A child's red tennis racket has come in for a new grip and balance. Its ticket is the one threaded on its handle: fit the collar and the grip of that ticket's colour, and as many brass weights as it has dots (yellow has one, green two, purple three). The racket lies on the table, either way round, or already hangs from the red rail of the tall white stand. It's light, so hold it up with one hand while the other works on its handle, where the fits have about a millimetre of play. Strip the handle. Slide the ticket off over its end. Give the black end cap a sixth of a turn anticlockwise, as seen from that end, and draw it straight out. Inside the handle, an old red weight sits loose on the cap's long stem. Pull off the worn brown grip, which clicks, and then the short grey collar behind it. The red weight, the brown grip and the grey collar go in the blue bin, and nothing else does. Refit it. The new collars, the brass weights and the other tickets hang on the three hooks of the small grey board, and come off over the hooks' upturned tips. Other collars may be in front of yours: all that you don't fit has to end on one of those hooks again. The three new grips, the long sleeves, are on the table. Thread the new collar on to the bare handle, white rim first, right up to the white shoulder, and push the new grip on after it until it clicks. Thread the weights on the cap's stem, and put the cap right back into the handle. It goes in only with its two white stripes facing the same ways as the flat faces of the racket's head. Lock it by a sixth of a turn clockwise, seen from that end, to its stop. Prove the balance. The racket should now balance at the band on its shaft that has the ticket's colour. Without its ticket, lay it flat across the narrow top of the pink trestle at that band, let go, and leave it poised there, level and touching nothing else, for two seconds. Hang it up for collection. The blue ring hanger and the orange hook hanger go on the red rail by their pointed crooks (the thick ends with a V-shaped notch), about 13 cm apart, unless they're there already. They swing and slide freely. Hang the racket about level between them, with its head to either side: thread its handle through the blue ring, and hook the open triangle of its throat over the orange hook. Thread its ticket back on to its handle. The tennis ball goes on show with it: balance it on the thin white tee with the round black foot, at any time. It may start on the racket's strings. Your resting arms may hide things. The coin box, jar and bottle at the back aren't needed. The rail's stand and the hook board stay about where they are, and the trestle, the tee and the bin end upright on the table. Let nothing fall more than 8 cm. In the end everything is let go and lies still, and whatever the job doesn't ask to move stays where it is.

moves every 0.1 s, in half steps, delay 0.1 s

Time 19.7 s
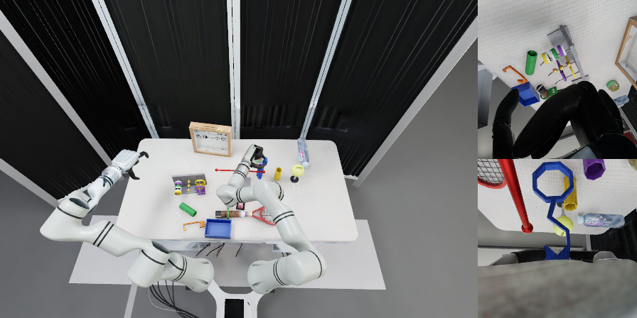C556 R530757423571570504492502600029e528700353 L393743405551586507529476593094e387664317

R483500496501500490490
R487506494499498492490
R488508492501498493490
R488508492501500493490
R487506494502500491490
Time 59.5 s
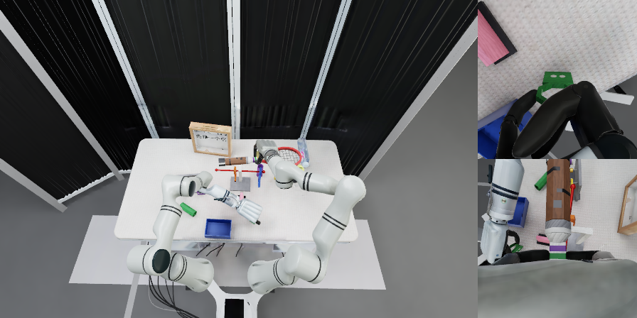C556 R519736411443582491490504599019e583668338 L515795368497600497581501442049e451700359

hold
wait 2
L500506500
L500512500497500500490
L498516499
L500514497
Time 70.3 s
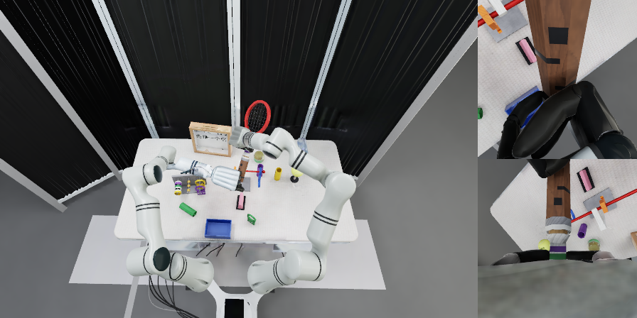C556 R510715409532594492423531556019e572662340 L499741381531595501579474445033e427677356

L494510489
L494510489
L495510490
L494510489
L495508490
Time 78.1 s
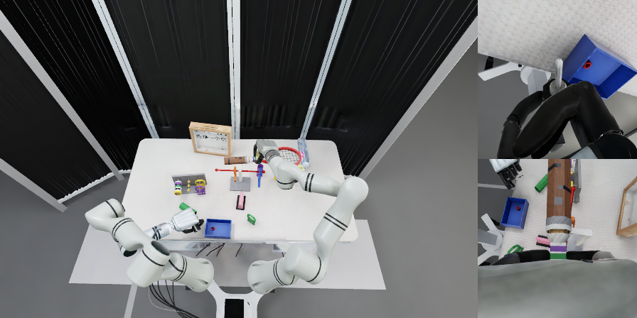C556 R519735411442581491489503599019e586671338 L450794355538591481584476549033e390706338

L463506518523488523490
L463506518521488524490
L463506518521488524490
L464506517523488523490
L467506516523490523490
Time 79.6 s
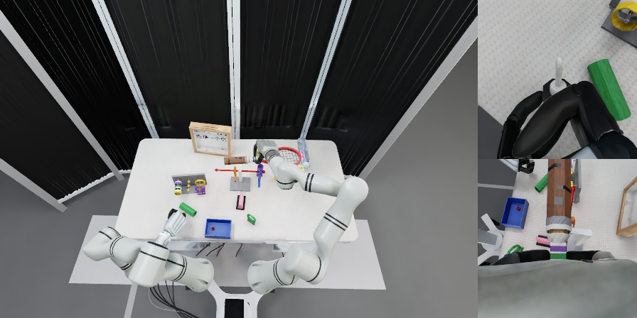C556 R519735411442581491489503599019e586671338 L420800370467582547578496562033e385726318

L464506519524490524490
L464508519524488524490
L469508518524490521490
L474508515521492518490
L480506511515494516490
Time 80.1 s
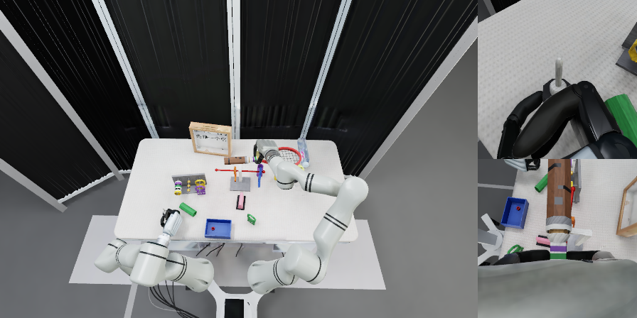C556 R519735411442581491489503599019e586671338 L411802374447561559573499568033e391738312

L488510508509496508490
L493514505505496504490
L496514502503498503490
L497514503503498503490
L496514502
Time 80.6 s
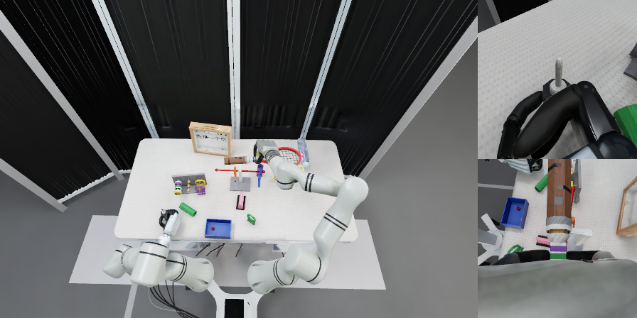C556 R519735411442581491489503599019e586671338 L408805376441554561571499570033e396744309

L497516503503498503490
L496512502
L500506500
hold
hold
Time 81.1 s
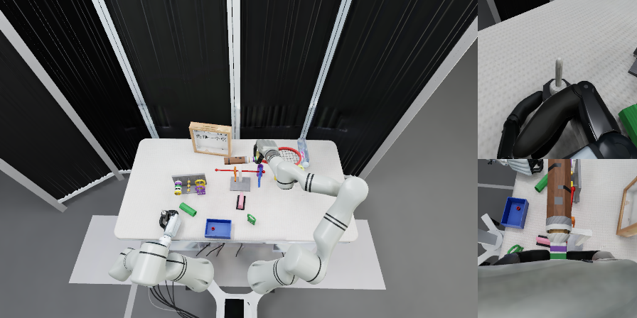C556 R519735411442581491489503599019e586671338 L408807376440551561571499570033e399747307

hold
L499506502
L499512502
L499516502498500499490
L499512502
L500510500
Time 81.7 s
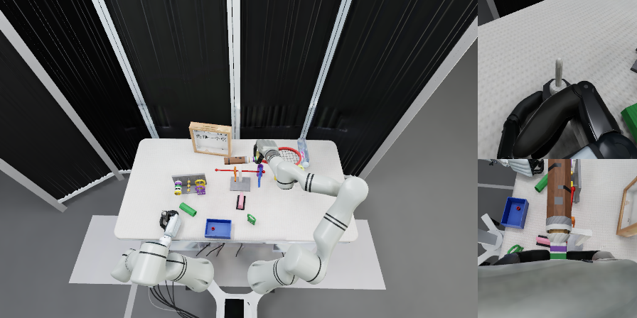C556 R519735411442581491489503599019e586671338 L408809377440552561571499570033e401748306

L500506500500500500524
L500502500500500500524
L500502500500500500517
L501502498500500500505
hold
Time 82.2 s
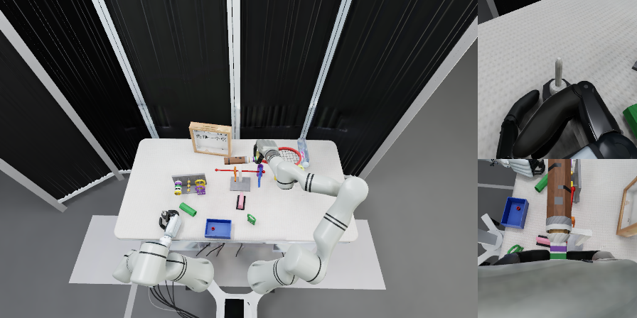C556 R519735411442581491489503599019e586671338 L407810377440552561571498571045e402749306

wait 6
L520494480
L540486460
L535460466493500483500
L514434481487498470500
L495414512482496471500
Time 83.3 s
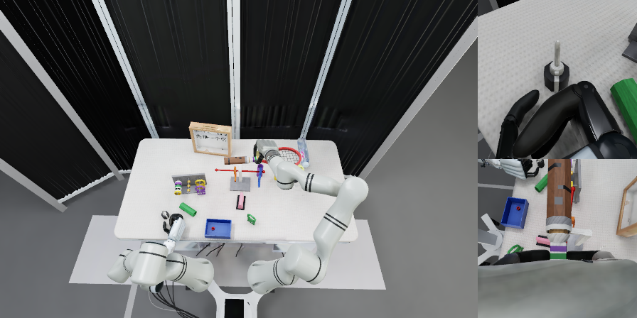C556 R519735411442581491489503599019e586671338 L414806370444559559570496571046e397744307

L491410529477496475500
L487408555472494481500
L484410571469492486500
L483412583468494491500
L482416588466494494500
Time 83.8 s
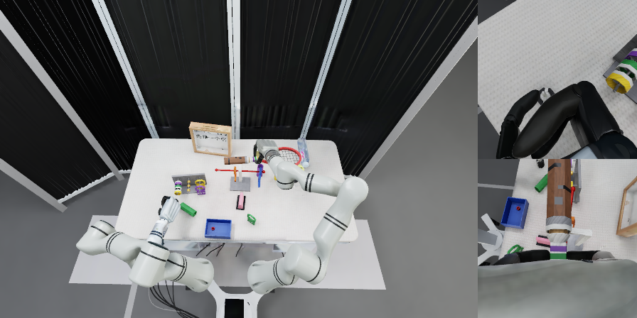C556 R519735411442581491489503599019e586671338 L412784381456581538565501576046e383712322

L489412589467492495500
L497408588468490494500
L522410578474486488500
L544410568479484484500
L561432543486484483500
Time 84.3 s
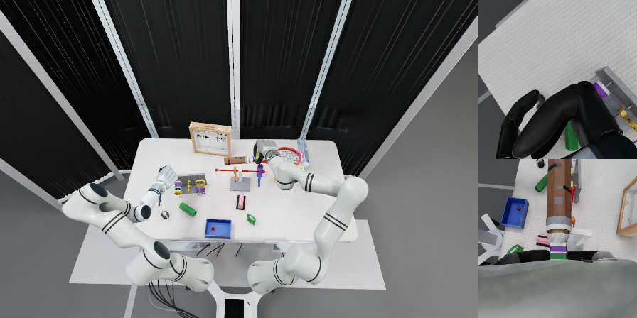C556 R519735411442581491489503599019e586671338 L413764401463593507558517580046e394669333

L563448526495482485500
L566462513495482485500
L542476507496490489500
L544478504499490489500
L556474503499484486500
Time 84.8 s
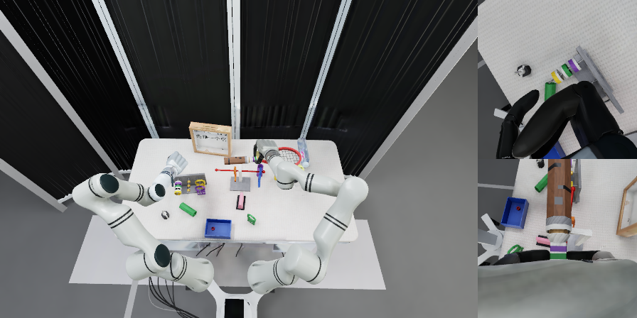C556 R519735411442581491489503599019e586671338 L426754407475597497548516586046e407656334

L573468505500484484500
L547480501501490490500
L548480502501490490500
L557474502499484486500
L573468505500484484500
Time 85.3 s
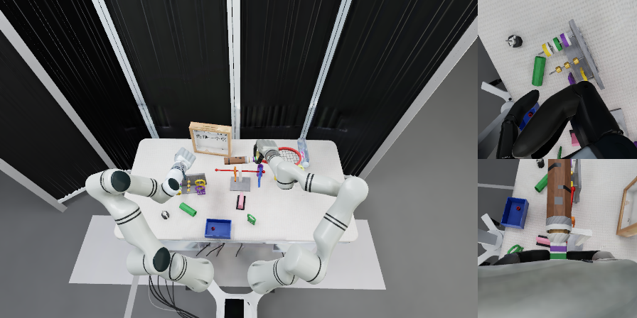C556 R519735411442581491489503599019e586671338 L440748407487599493537511592046e416652336

L547478504501488490500
L548480502501490490500
L558476503501484487500
L574468504500484484500
L548480500499490489500
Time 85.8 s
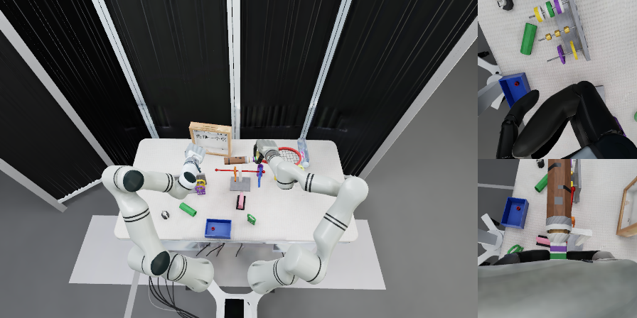C556 R519735411442581491489503599019e586671338 L454741408500600493525507596046e427649337

L547480501499488489500
L557476502499482486500
L575470502500484484500
L547482501499490492500
L547482501501490490500e522506508
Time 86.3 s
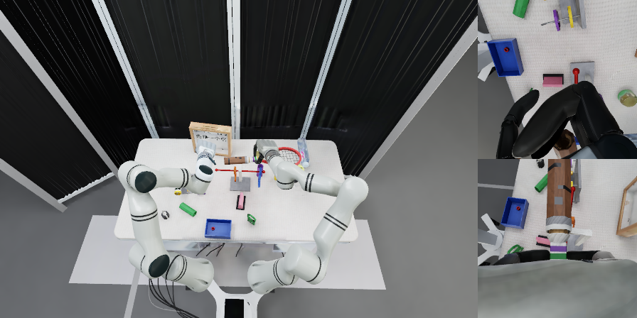C556 R519735411442581491489503599019e586671338 L468736409512599493513506599046e436648337

L557476502499484486500e530508511
L568472501499484486500
L547480498499488489500
L540486497499492492500
L535486499499490492500
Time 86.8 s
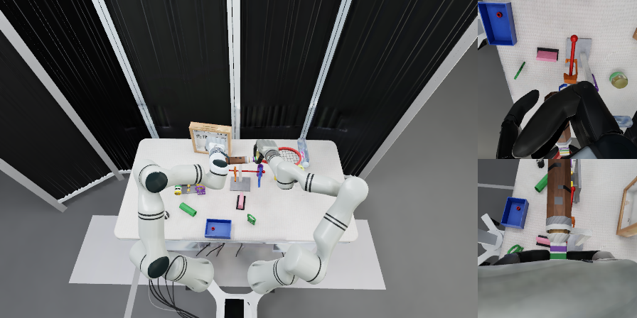C556 R519735411442581491489503599019e586671338 L480730409523597495502505600046e443650339

L537486500499492492500
L527490500500494494500
L523492498501496496500
L520492499500496497500
L517492499500496497500
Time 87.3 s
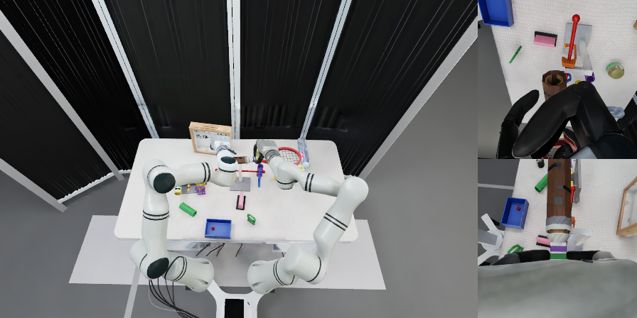C556 R519735411442581491489503599019e586671338 L487727410529596496495505600046e448651339

L517494499500496497500
L517494499498496496500
L517494499
L511496496
L505498497
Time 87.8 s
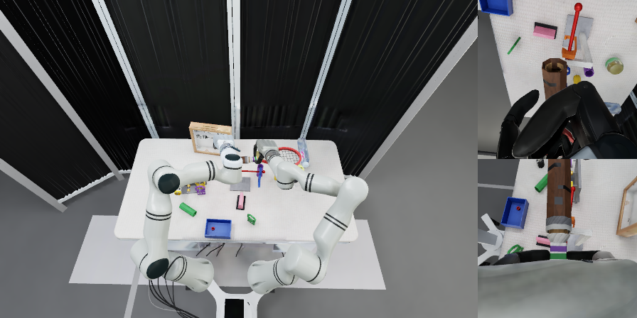C556 R519735411442581491489503599019e586671338 L490726410531595497492506600046e451652339

hold
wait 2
L503514497501500498500
L501524498
L498528496
L498522499
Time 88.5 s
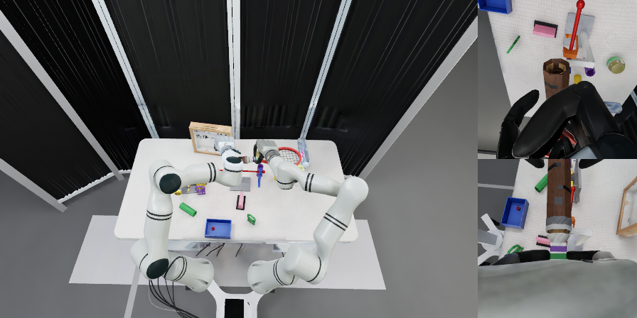C556 R519735411442581491489503599019e586671338 L491729409533595497492506600046e452652340

L498514499
L498512499
L497514500
L498518499
L498516499
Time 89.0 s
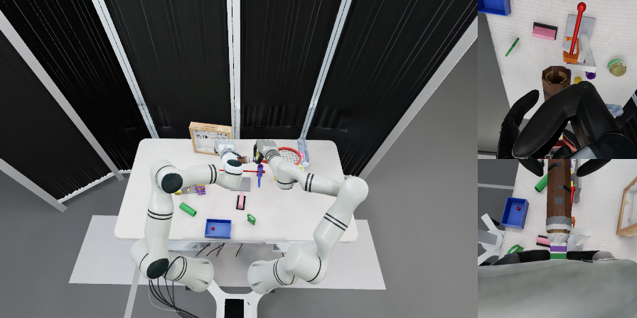C556 R519735411442581491489503599019e586671338 L491732409532595497492505600046e452654340

L500514500
L500508500502500501460
L498504499502500501460
L498502499500500500474
L499502502500500500474
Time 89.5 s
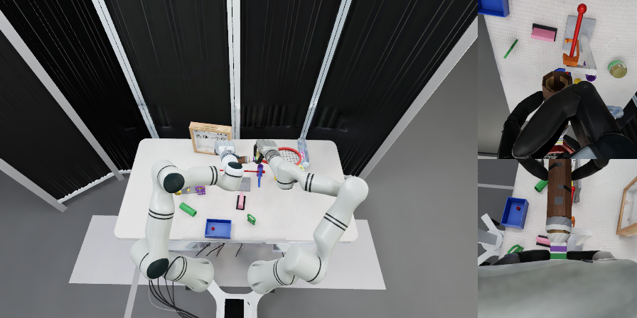C556 R519735411442581491489503599019e586671338 L491734409532595498492505600031e453654341

L500500500500500500474
L498500499
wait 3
L489500501
L477500499
L449500498
R504500501 L426498496
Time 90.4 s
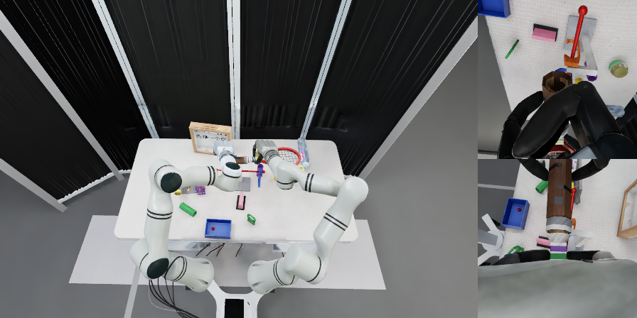C556 R517735410441580490488503599019e586671338 L489734408534594497493505600031e450653341

R514502505 L433498500500496506490
R509500505 L446496498
L443496495
L446498498
L452504488497498500490
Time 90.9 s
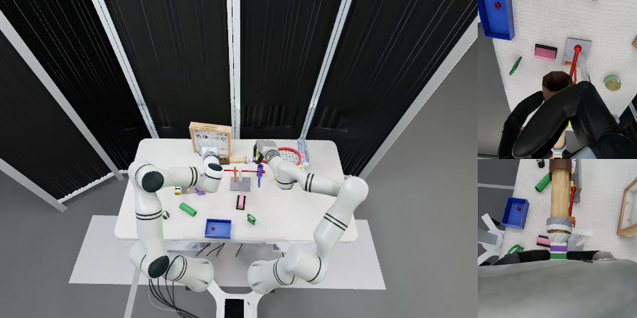C556 R519735411442581491489503599019e586671338 L473734407531595498492505600031e440649338

L447512475493496502490
L458512482495496503490
L481522473490494505490e498506509
L491536455485490508490e515512516
L491546444482488511490
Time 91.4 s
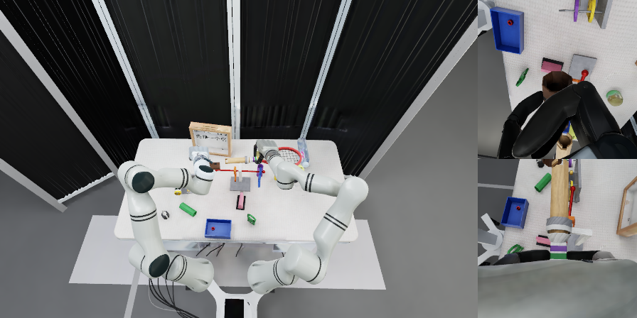C556 R519735411442581491489503599019e586671338 L463738401529596493487511599031e435649338

L496526468489494506490
L502526470489494506490
L501538459486490509490
L502550446482490511490
L501530469489494506490
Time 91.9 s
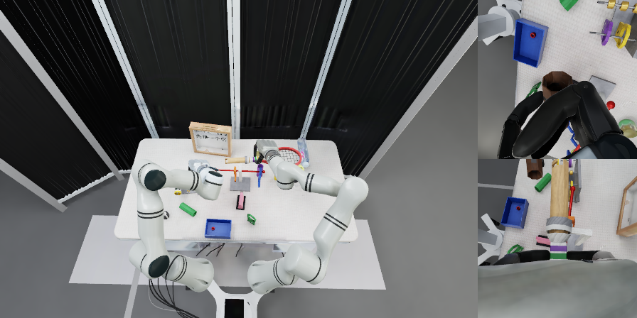C556 R519735411442581491489503599019e586671338 L462748390522596482477522595031e442652341

L505530470489496509490
L510540461487494512490
L513552448481492513490
L508530470488496508490
L511532470489496509490
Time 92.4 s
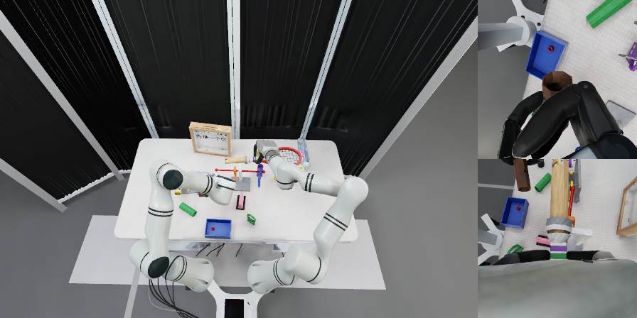C556 R519735411442581491489503599019e586671338 L463758380515595472469532590031e452659345

L513542461487494512490
L518556449483494514490e549558519
L509532471489496509490e528538514
L511534470488496508490
L514542462485494511490
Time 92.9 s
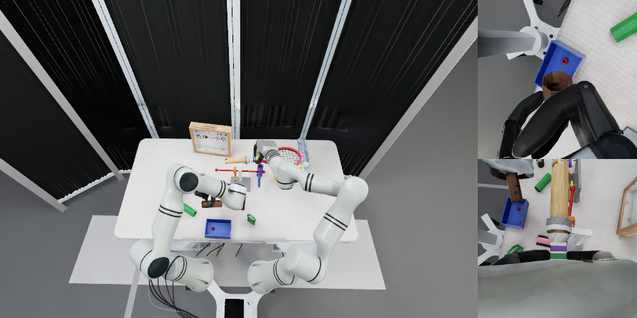C556 R519735411442581491489503599019e586671338 L466768372508592462462538584031e461668348

L518554449481494515490
L511532470489496509490
L509532471491496508490
L511536470489496509490
L513540464486496509490
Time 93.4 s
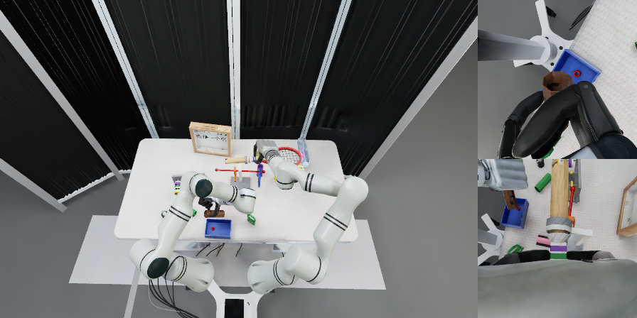C556 R519735411442581491489503599019e586671338 L469777363502588452455543578031e470679348

L509532471489496509490
L508524478492498506490
L506522487
L504520493
L502518494
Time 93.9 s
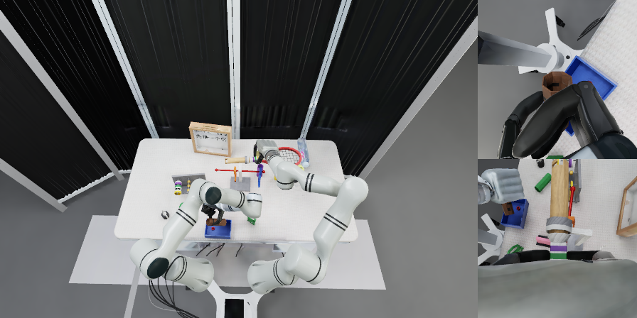C556 R519735411442581491489503599019e586671338 L471785358498584446451546574031e476689347

L501516498499498502490e500524503
L503514500e500524503
L501514496
L501514496
L503510497
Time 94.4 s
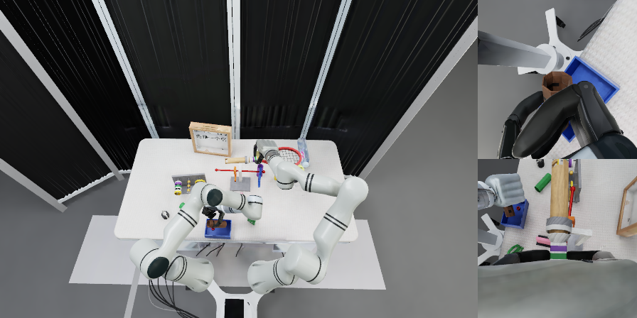C556 R519735411442581491489503599019e586671338 L471788357497584445450546573031e476693347

L503506500
hold
hold
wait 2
L502516501
L502528501
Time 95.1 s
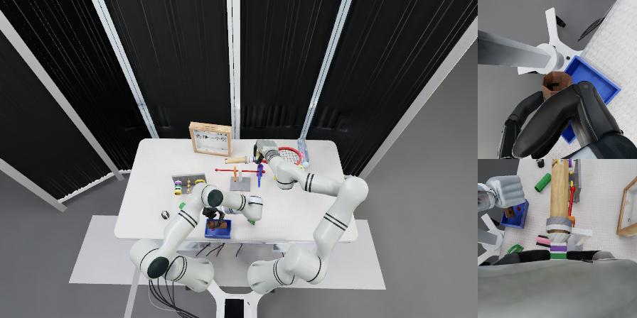C556 R519735411442581491489503599019e586671338 L471790357498584445450546573031e477694347

L498530499
L498522499
L500518500
L500516500
L498516499
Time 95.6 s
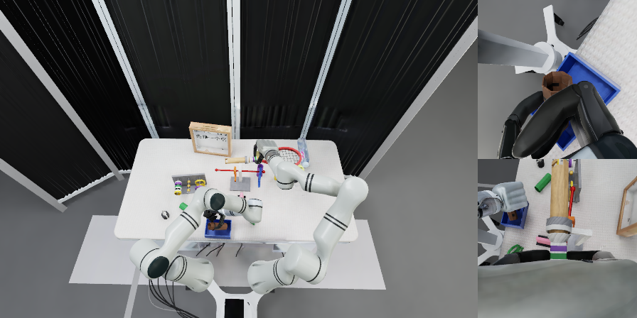C556 R519735411442581491489503599019e586671338 L471796357498584445450546573031e478699346

L498516499
L500514500
L500512500
L500506500499502502520
L498502499499502502520
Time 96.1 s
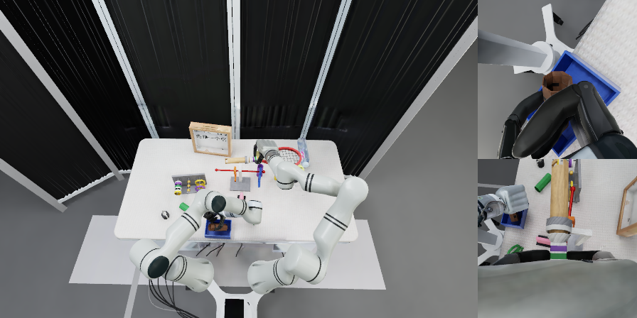C556 R519735411442581491489503599019e586671338 L471799357498584445450546573031e478702345

L500500500500500500516
L500500500500500500505
hold
hold
hold
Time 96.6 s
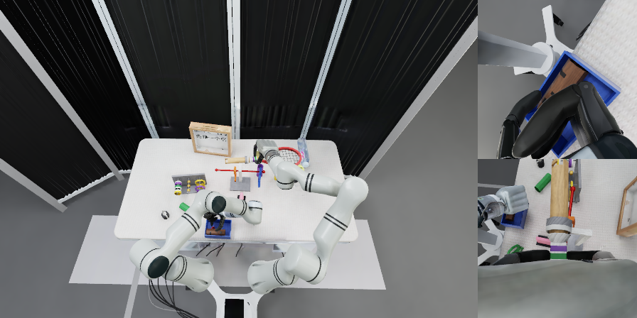C556 R519735411442581491489503599019e586671338 L471799357497583445450547573040e478702345

hold
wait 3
L508480518
L518460537
L525432548508504491500
L526414544514510483500
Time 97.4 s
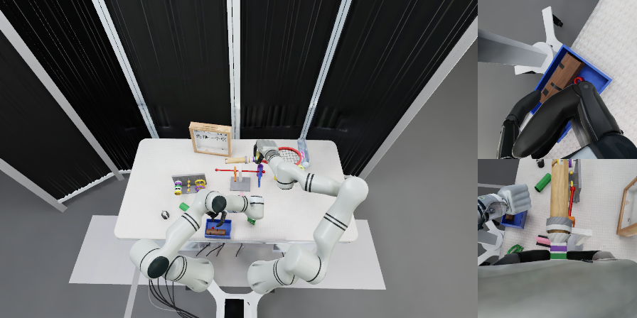C556 R519735411442581491489503599019e586671338 L473794362497584445451547574040e478699345

L524400545516518479500
L526396544518520476500
L524392545520520475500
L526392544518520476500e429412502
L526392544520518475500e425426498
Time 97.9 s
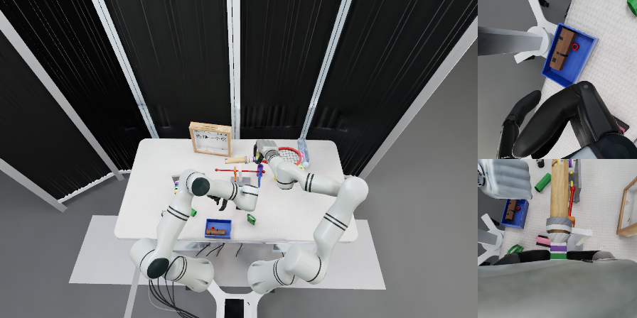C556 R519735411442581491489503599019e586671338 L479769372506591458472542586040e466673347

L521394543520518475500
L520394544520518477500
L521394543520518477500
L526396544520518475500
L526396546520518475500
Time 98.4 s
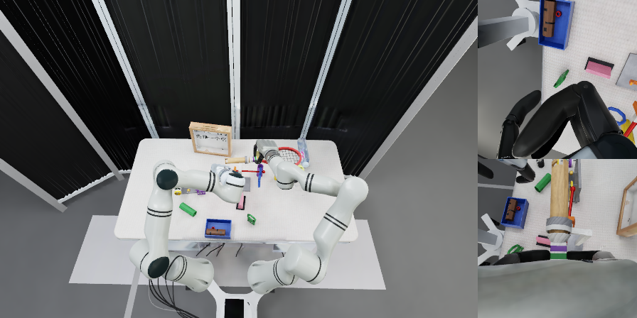C556 R519735411442581491489503599019e586671338 L485742383519594472495530595040e449656344

L536408556521512479500
L545418564521508482500e480496499
L552454559516500488500e518514513
L550486555511492494500
L546502545508492499500
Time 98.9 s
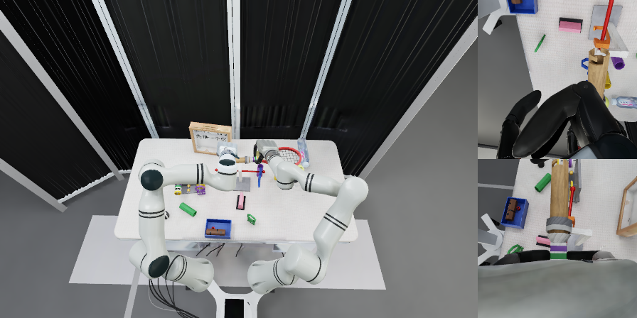C556 R519735411442581491489503599019e586671338 L495724398533594486505513599040e443653342

L529502531507494501500
L524506524504494501509
L524508524504492501509
L523508523504494501506
L518508519502494501500
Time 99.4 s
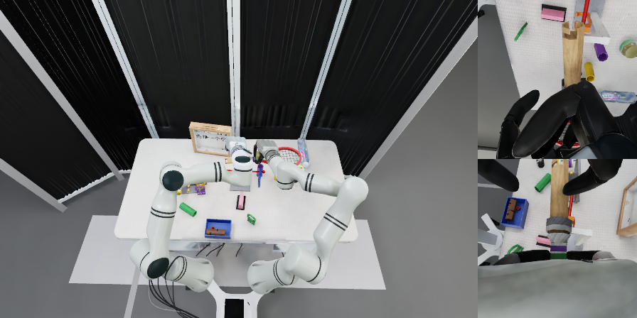C556 R519735411442581491489503599019e586671338 L503724406533594493498508600046e455658344

L515506516502496501500
L514506512503496500500
L511504509
L511504509502498501500
L509504511502496501500
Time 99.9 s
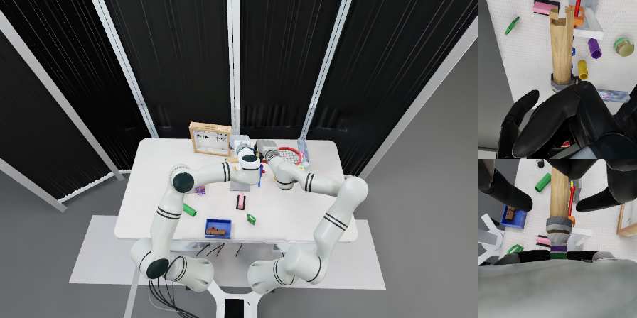C556 R519735411442581491489503599019e586671338 L507726409533594496495506600046e461662344

L511504509
L506502505
hold
hold
hold
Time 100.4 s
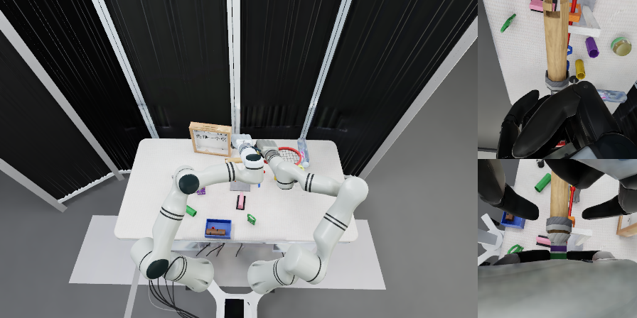C556 R519735411442581491489503599019e586671338 L508726411533594497493505600046e464664344

hold
L500514500
L498526499
L497530497
L498522499502498501500
L500512500
L500512497
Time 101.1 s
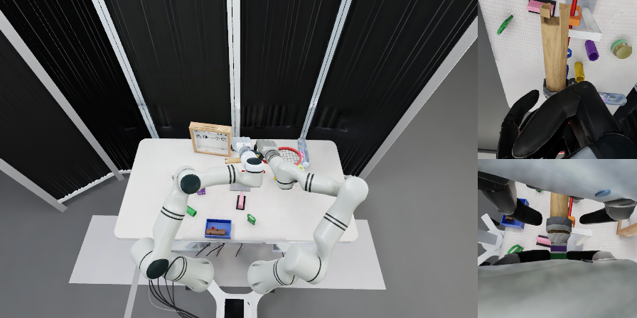C556 R519735411442581491489503599019e586671338 L508731411533594498492505600046e464665345

L498514499
L498516499
L498516499
L500514500
L498510499497500500460
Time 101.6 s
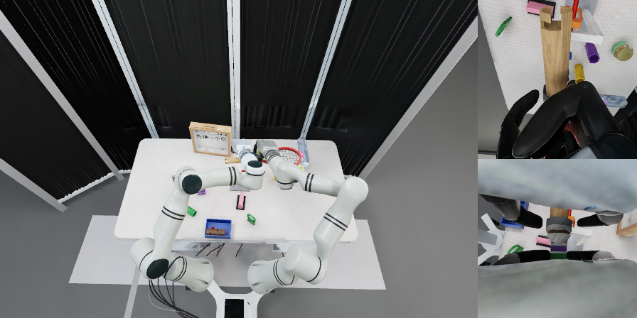C556 R519735411442581491489503599019e586671338 L508734411533594499492504600046e465666345

L500504500498500499460
L500502500500500500473
L499502502500500500473
L499500502500500500473
hold
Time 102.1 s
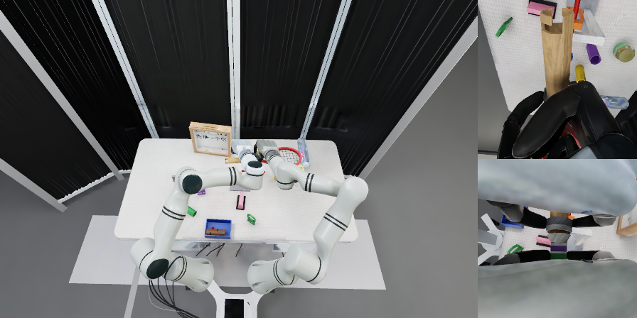C556 R519735411442581491490503599019e586671338 L508735410533594498492505600032e464666345

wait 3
L489500498
L477498496
L450498496
L430498495
L446498498
L444498497
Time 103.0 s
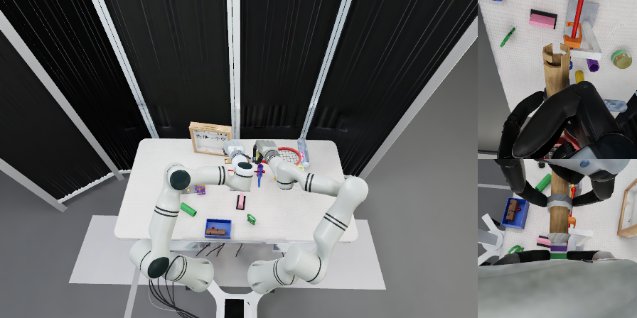C556 R518735411442581491489503599019e586671338 L499735409533594498493505600032e456662347

L436498494
L443496498
L446496498
L437498496
L446498498
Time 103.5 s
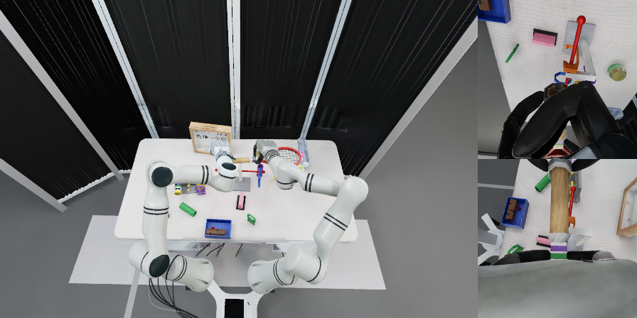C556 R518735411442581491489503599019e586671338 L485735408533594498493505600032e443658346

L463516491500514503490e449500501
L471536485498530506490e439506503
L469546481496534507490
L473544482499536507490
L475548480499536507490
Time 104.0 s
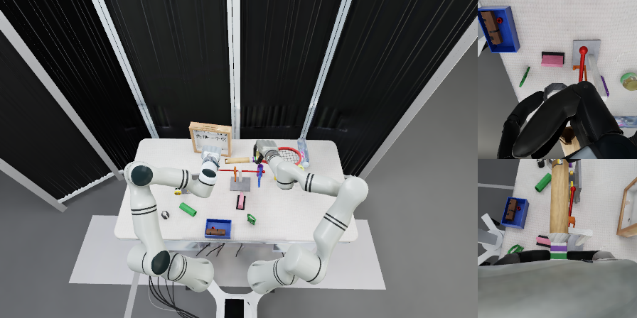C556 R518735411442581491489503599019e586671338 L475742405527596491512506599032e429658346

L475548480498536509490
L476548479498536509490
L476548479498536509490
L477550475498536509490
L482548471499536507490
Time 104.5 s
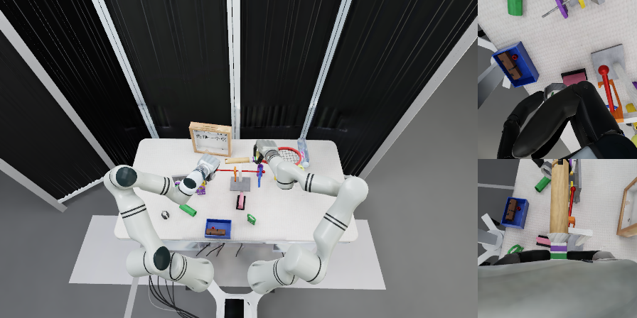C556 R518735411442581491489503599019e586671338 L469755400515597482544509589032e415663345

L486548467498536509490
L488550463498536509490
L491550458498536509490
L494550455498536509490
L501548450499536507490
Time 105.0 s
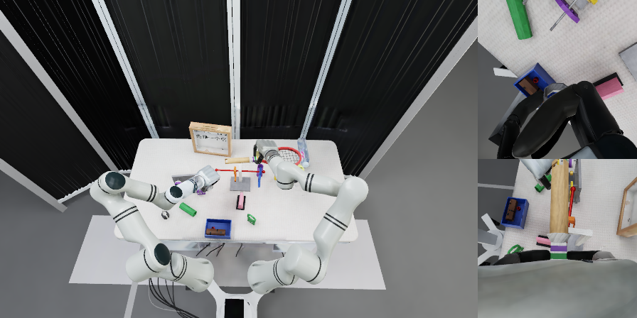C556 R518735411442581491489503599019e586671338 L466767392501598479570515570032e404671343

L502550446498536506490
L507550443496536507490
L507548443498534509490
L506528466499520504490
L507528461497522503490
